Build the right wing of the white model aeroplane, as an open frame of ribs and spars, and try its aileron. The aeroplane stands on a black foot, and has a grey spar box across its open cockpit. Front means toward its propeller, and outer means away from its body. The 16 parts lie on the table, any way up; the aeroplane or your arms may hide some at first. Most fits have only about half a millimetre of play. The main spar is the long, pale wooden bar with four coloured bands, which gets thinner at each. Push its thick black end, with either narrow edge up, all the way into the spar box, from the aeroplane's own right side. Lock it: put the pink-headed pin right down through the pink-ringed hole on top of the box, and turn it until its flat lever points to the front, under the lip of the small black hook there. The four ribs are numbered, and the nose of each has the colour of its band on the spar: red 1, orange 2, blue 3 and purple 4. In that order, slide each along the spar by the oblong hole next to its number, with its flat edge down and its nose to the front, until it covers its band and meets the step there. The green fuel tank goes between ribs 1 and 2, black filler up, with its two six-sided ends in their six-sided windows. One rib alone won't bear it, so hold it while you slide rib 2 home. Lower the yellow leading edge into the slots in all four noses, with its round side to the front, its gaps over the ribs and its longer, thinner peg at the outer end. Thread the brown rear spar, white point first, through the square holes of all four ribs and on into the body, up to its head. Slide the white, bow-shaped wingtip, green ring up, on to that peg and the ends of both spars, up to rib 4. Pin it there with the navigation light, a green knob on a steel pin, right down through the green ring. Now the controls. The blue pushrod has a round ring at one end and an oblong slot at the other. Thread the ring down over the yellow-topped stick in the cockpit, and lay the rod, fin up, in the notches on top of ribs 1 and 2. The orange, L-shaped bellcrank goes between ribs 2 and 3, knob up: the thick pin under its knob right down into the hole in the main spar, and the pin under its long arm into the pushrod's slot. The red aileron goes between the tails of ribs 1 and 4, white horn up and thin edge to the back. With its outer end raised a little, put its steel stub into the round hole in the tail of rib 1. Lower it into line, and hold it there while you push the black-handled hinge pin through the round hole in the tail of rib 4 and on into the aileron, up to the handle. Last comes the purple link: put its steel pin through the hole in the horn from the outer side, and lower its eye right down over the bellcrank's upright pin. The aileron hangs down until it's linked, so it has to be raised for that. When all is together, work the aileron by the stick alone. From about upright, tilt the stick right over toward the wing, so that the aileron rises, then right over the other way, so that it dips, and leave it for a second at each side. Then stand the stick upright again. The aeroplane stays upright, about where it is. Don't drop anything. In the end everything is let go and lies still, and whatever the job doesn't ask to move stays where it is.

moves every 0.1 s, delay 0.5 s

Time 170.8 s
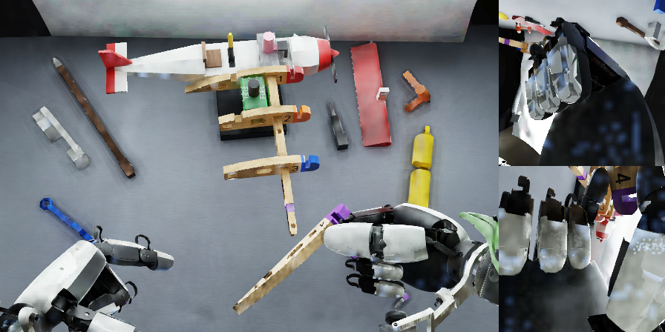C564 R518643304418471550506410458030 L471652285598507516482533593088

R480516493487511503490
R482512499490507502490
R483505505494502502490
R485500510497499503490
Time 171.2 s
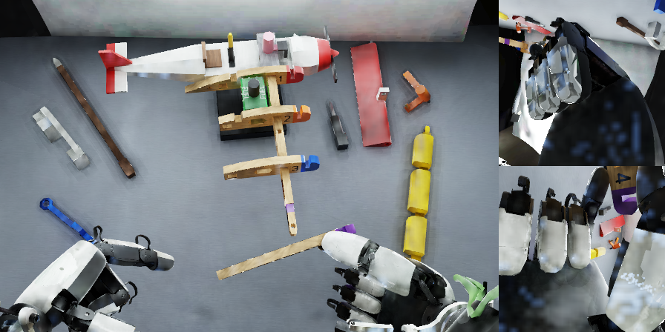C564 R518652303449484584499402481029 L471652285598507516482533593088

R487497507499498503490
R490496501500498503490
R489496496499497503490
R489497496499497502490
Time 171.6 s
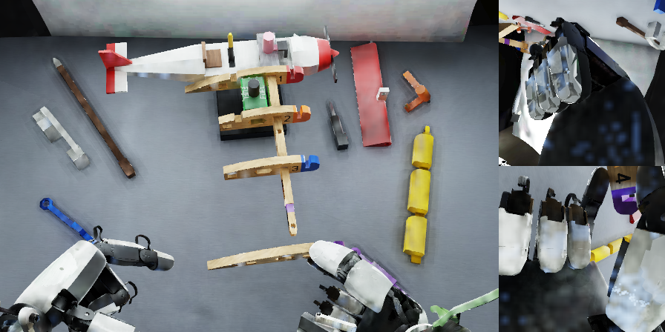C564 R515659302465498594498400497029 L471652285598507516482533593088

R490497497500497502490
R489496497500497503490
R492497497500497502490
R495498498
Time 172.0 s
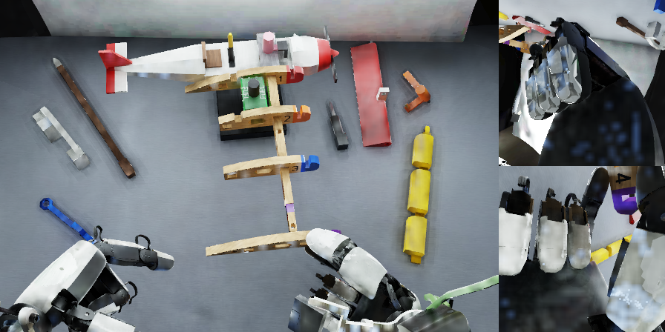C564 R515660305467499595498400498029 L471652285598507516482533593088

hold
hold
hold
hold
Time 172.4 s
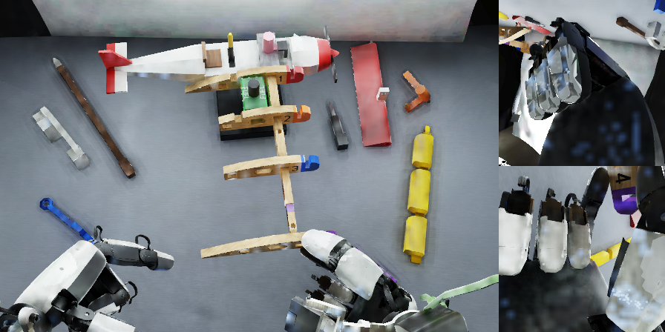C564 R513659305466499594499400498029 L471652285598507516482533593088

R501501500499501503490
R501501500498502505490
R501501500499501503490
R502501500
R502501501
R502501501
